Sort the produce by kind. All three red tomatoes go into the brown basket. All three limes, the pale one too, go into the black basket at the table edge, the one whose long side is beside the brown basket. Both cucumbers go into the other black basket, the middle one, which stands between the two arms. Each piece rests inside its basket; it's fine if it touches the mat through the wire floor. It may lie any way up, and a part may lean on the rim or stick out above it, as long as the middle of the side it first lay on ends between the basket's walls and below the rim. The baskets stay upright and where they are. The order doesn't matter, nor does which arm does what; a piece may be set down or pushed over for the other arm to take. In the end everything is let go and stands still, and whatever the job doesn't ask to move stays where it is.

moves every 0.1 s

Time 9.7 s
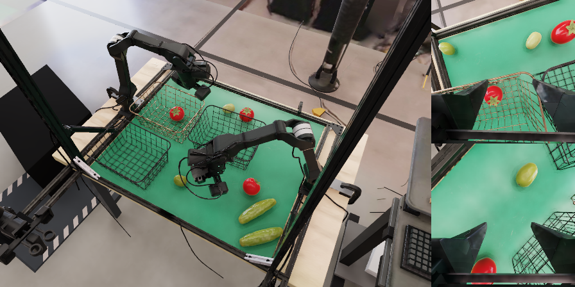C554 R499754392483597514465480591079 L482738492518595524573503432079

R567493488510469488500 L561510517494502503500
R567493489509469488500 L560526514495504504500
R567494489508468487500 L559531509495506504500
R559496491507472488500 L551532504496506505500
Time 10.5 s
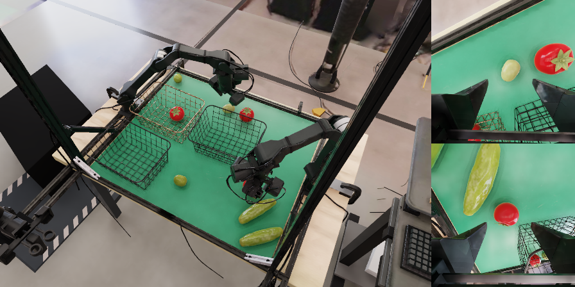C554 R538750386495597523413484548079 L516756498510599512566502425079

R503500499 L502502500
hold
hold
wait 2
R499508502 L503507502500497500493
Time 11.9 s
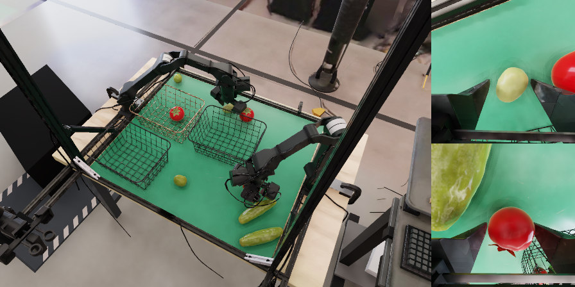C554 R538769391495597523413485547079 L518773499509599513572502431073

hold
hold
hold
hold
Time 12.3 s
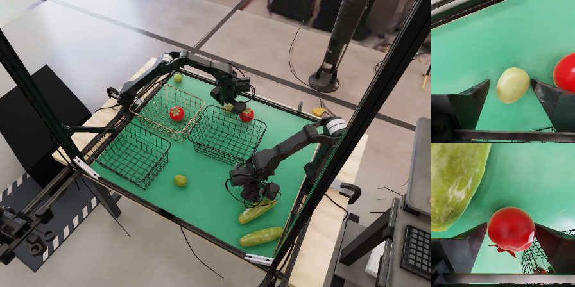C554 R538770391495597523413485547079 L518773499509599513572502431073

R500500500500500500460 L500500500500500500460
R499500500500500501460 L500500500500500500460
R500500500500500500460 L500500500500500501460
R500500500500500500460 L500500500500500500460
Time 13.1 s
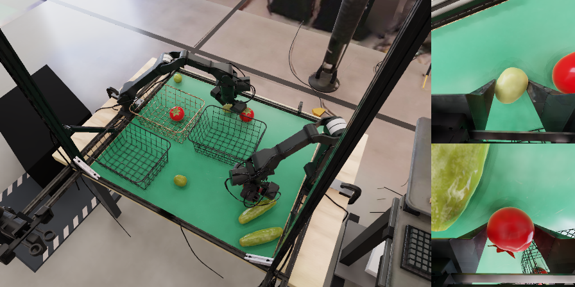C554 R537769391495597523413484547068 L518773499509599513573502431051

R492482497 L490465498498499500490
R487478498 L482452496496498500490
R473478500 L474445490494498500490
R462480501 L466444485495499500490
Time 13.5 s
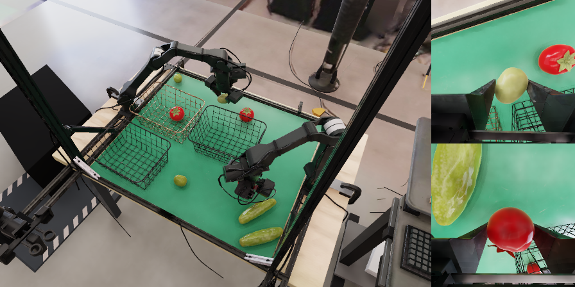C554 R530760390495597523413485547068 L510752497509599508574499433051

R452484503 L460451477496502499490
R448487503 L457458470498503499490
R445495504 L455468462499504499490
R445500504 L454475458499505498490
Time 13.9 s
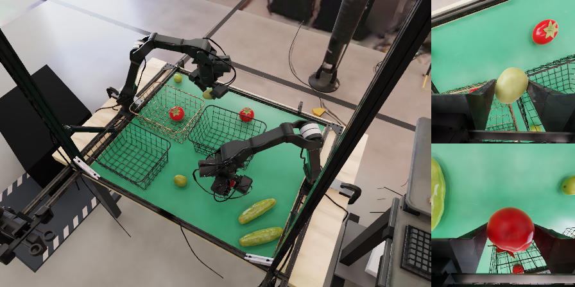C554 R508757391495597523413485547068 L493736484511599505571496430051

R451507504 L453485454499505498490
R456510504 L452491452499504498490
R469515503 L453496451499503498490
R478516502 L453499451499504498490
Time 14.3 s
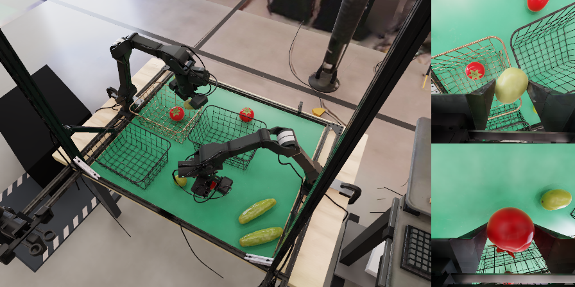C554 R493762392496597523413485547068 L474732464514599503567493426051

R488516502 L453500450499504498490
R493515502 L453500450499504497490
R497511502 L453501451499504497490
R498507501 L453504451500504498490
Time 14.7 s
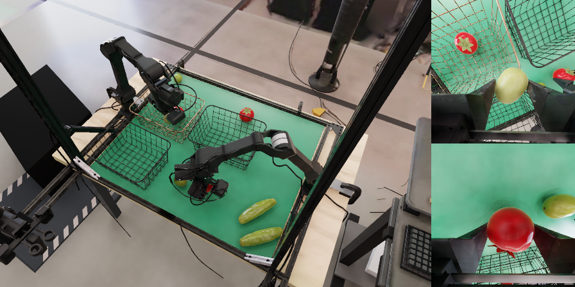C554 R490767392496597523413485547068 L458732446518598501562490422051

R499503501 L453512452500504498490
L454519454499504497490
L457531459499505497490
L460539463498505496490
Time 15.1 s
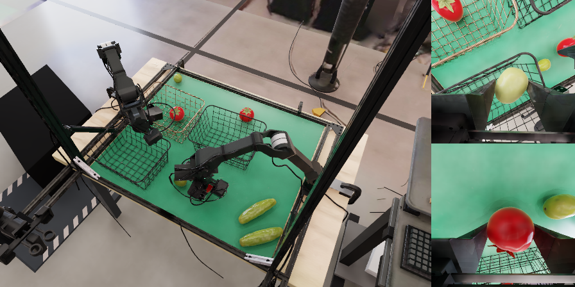C554 R490768393496597523413485547068 L437742426522598499556486418051

L466548470499505496490
L469553474498505497490
L479549482498504498490
L485543487499504498490
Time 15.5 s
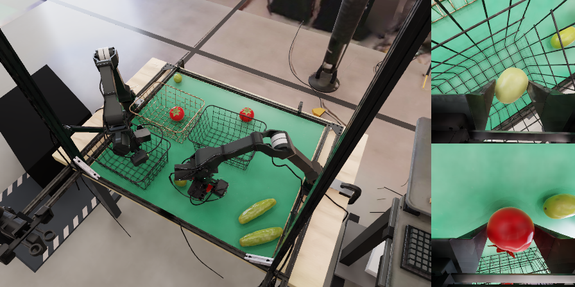C554 R490768393496597523413485547068 L426760417525597495550483415051

L493532492
L496525494
L499515496
L500510497
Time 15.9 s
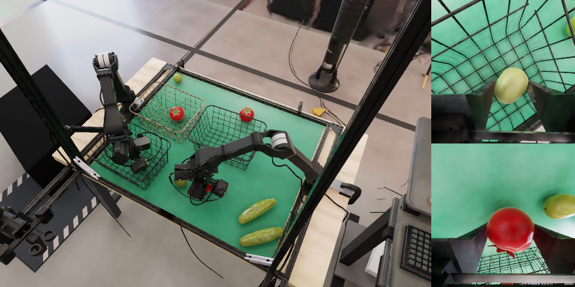C554 R490768393496597523413485547068 L424771415527596495548482414051

L501504499
hold
hold
hold
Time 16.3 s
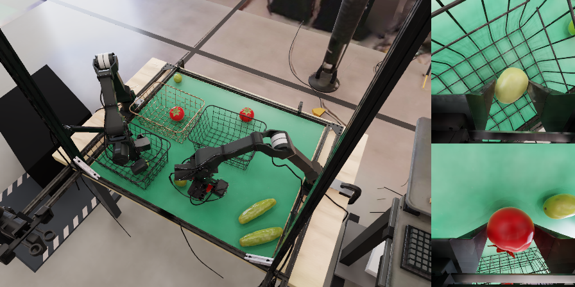C554 R490768393496597523413485547068 L425772415527596495548482414051

R500500500500500500514 L500500500500500499530
R500499500500500500512 L500499499500500499530
R501494499500500500511 L499491502500501500526
R503489498 L500482502499501500507
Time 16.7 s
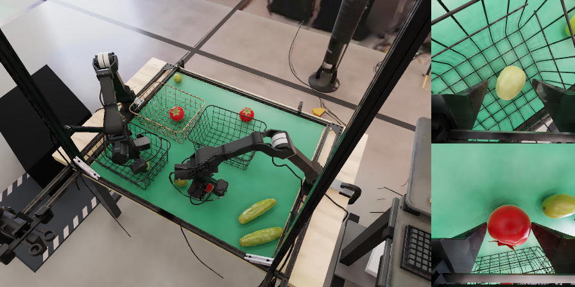C554 R490767393496597523413485547079 L425769415527596495548482414079

R509478494499502502500 L507461501500505498500
R516470492498503502500 L514445500501509497500
R528470484496508504500 L525437495501513496500
R538475477493512505500 L532439494503515495500
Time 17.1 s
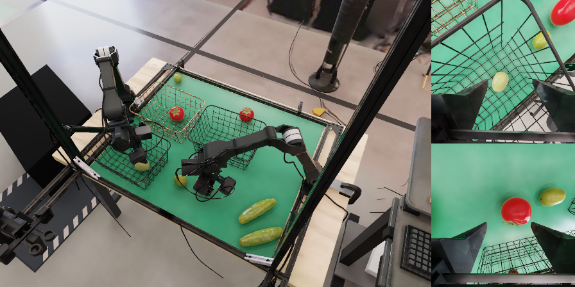C554 R499755388494598520417484554079 L432748414530595492535482408079

R547486473492514504500 L546451484504515496500
R549492472491515503500 L557464479506513497500
R551497473491516501500 L564483474506512498500
R552498473491517499500 L565495473505511498500
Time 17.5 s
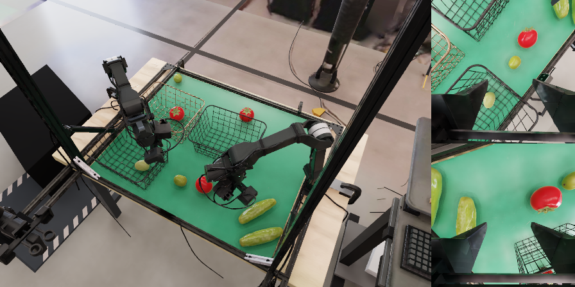C554 R518752378493599510432488572079 L455737406532595494518488402079

R551502475492516497500 L563513473502510498500
R550506476493516495500 L561525474499509498500
R541510481495513495500 L553529477498507498500
R532511484496510495500 L546526480498506498500
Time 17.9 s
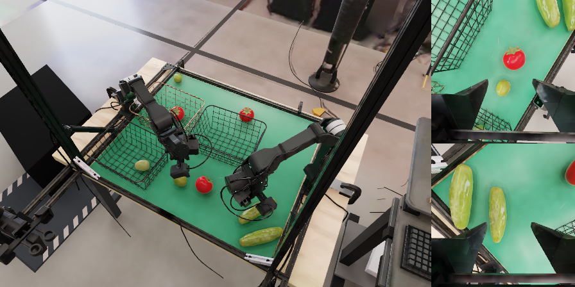C554 R536754369500600502447498585079 L478747397532594490507487401079

R521507489498507497500 L531518486498504498500
R513502493499505499500 L519511491499503499500
R506500497 L508505495
R502501500 L502501497
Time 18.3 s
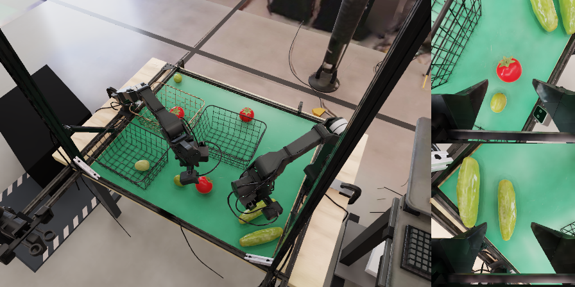C554 R541755367502600500452501588079 L485751394533594488503486401079

hold
hold
hold
hold
R500507500500500500490 L502508498
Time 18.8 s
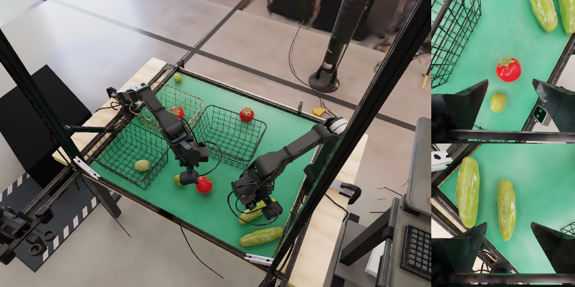C554 R541755367502600500452501588079 L485751393533594487503486401079

R499515500500499499490 L505517496500499500500
R501528500500498499493 L508529493501498500500
R501535499500497500500 L511538492
R503532499 L513533495
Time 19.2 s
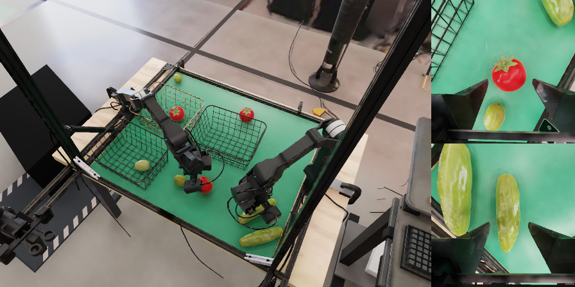C554 R541765367502600501450501587069 L487762391533594489504487401079

R502525499 L514524499499501500500
R501516500 L509514500
R501511500 L505510500
R500504500 L502505500
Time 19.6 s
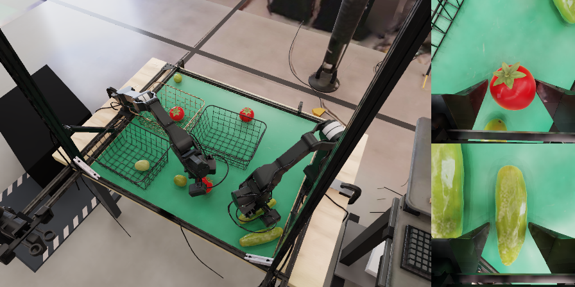C554 R542772367502600500449501586069 L491769391533594488503486401079

L500502500
hold
hold
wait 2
R500500500500499500460 L500500500500500500460
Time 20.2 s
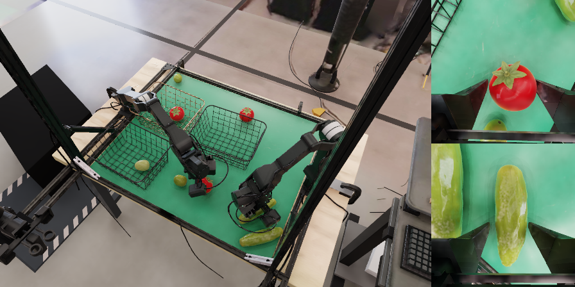C554 R542772367502600501449501586062 L491770391533594488503486401074

R500500500500499500460 L500500500500500500460
R500500500500500500460 L500500500500500500460
R500500499500500500460 L500500500500500500460
R500500500500500500460 L500500500500500500460
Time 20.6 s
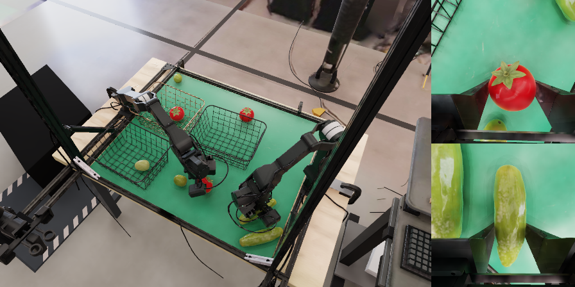C554 R542772367502600500449501586045 L491770391533594488503486401068

R500500500500500500460
R500492501 L498492500
R500483502 L495484501500499500490
R497465514499501501490 L482468510501493502490
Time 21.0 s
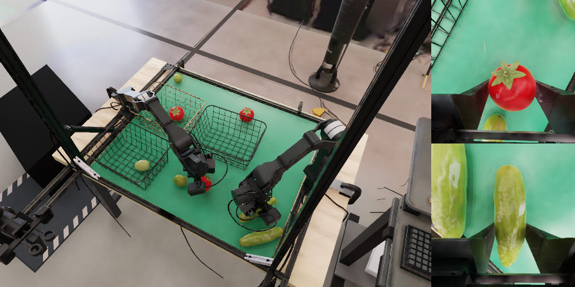C554 R542767368502600500450501586045 L490765392532594488505486401068

R496452524 L470457518502488504490
R491447537498502501490 L466455533499485504490
R490449544498503500490 L467460545497485504490
R486454551497504499490 L473464554494486503490
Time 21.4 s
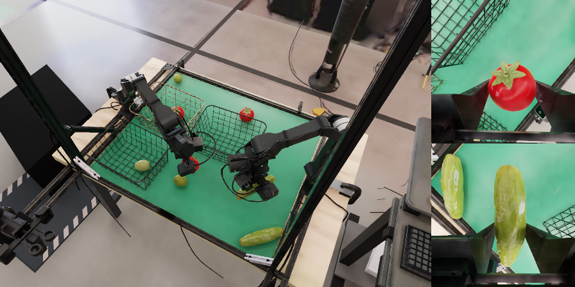C554 R538747383502600497453503588045 L477748405529595493525485404068

R485458554497503499490 L475467556493488503490
R483468559497503499490 L477471560492489503490
R482475562498502499490 L478475562492489502490
R481489565497502499490 L479485565491489502490
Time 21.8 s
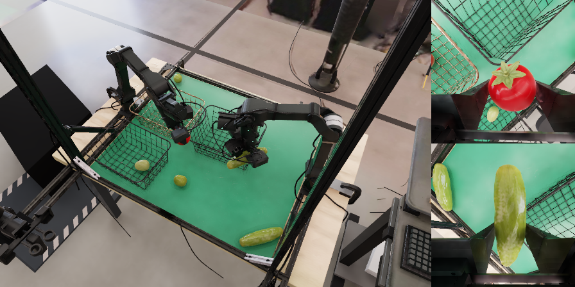C554 R530735407504600493457508590045 L468736430528595487541476412068

R480499567496501501490 L481493567491489502490
R482516563495501500490 L482512564491489503490
R484525560495501499490 L482526560490489503490
R487542546496500497490 L482544549490489503490
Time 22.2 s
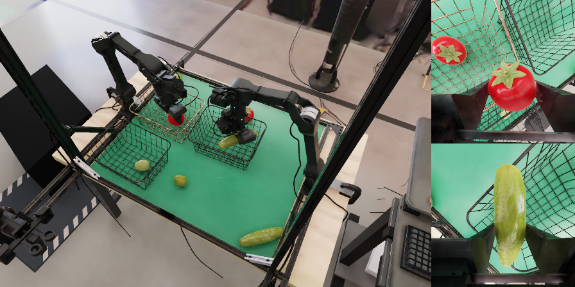C554 R524743431505599486458515590045 L460741455527594479556467424068

R488554534497500497490 L483553540491490502490
R492555517498500497490 L487553527493492502490
R495549509499500497490 L491548518495494502490
R498536503 L497536507497496501490
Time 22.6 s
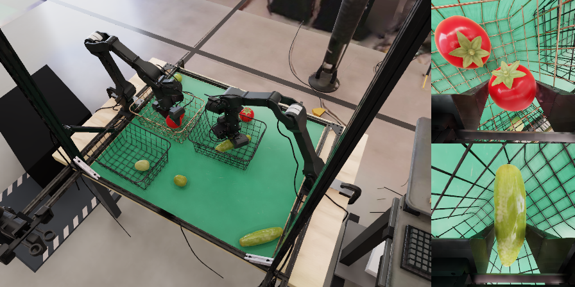C554 R521763438508598483459519589045 L455761465527592474564462434068

R499528500 L501528502498497501490
R500517499 L503517499
R500511499 L502511498
R500504500 L501504499
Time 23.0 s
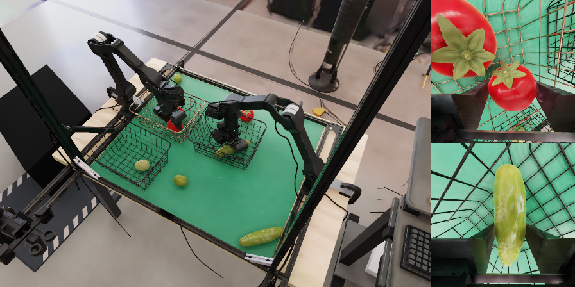C554 R521770438509598484459519589045 L456768465527592473566461435068

hold
hold
hold
hold
R499500500500500499524 L501500500500500500514
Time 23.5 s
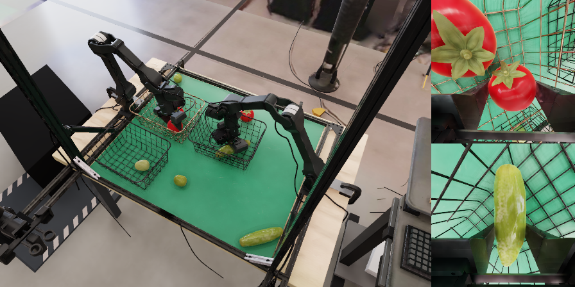C554 R521770438509598483459519589046 L456768465527592473566461435068

R500499500500500499524 L501500500500500500513
R500491500500500500521 L499493502500500500511
R501483500 L497487505
R505465490498500500500 L505472510501501499500
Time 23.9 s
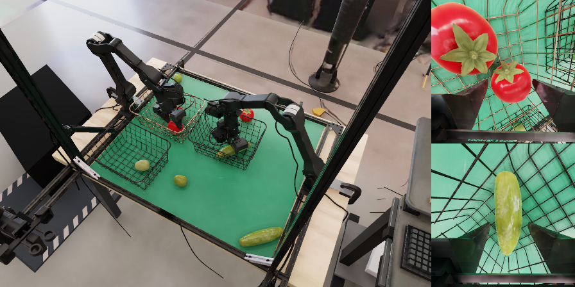C554 R521767438509598484458519589068 L456765466527592473566462436079

R510451480497499501500 L513460514
R515445467497500501500 L527453517503501498500
R516447459498500502500 L535453518504501499500
R516456448 L543456517505501500500
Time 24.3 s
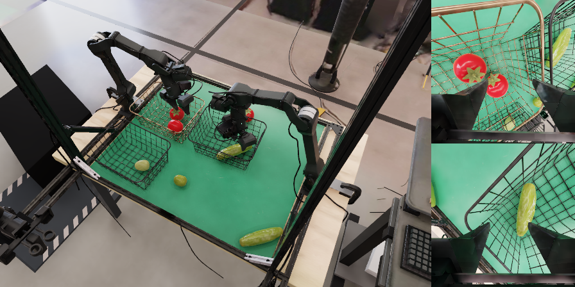C554 R526747427508598480458521588068 L465748472528593475564462433079

R515463442499501501500 L547461516505501501500
R513478435499503501500 L553469514506501501500
R511488432500505501500 L557475514507500501500
R511504431498505499500 L560488514506500501500
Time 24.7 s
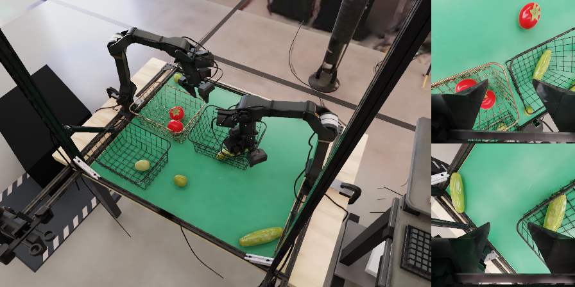C554 R532736398506598480461521590068 L489735479526595484565470430079

R511511432497505498500 L561497514504500500500
R513520433496506496500 L559510514502500498500
R512523434495506497500 L558518513501500497500
R512526435495507496500 L556525512501500497500
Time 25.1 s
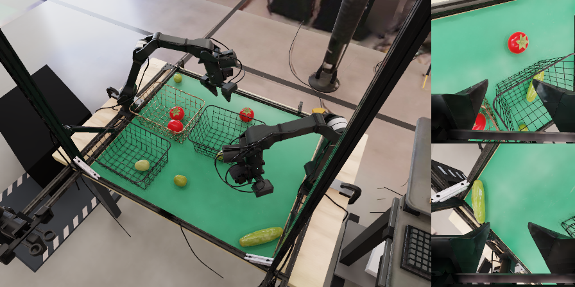C554 R537744371508596474469527591068 L513740484528595487564471429079

R513526435495506496500 L555527511500499497500
R511523443496505497500 L546524509500499497500
R510520450496505497500 L539520508
R506514466497503498500 L526514505500500498500
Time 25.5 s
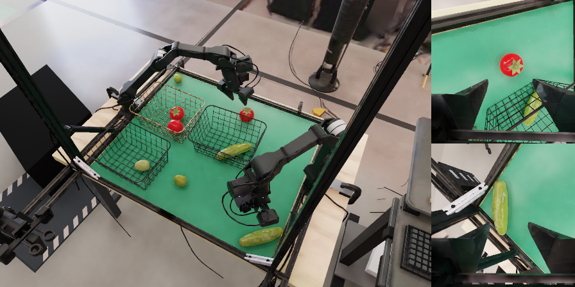C554 R542753350510594469477533592068 L530750488532594488564469430079

R504509478498502498500 L517508503
R500504491 L508504501
R500501497 L502501501
hold
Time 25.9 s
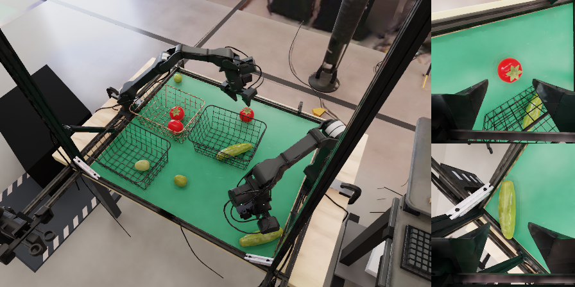C554 R542755346510594467479534592068 L533751489532594487564469430079

hold
hold
hold
R500507498 L504508498
R500515495501500499500 L508516496
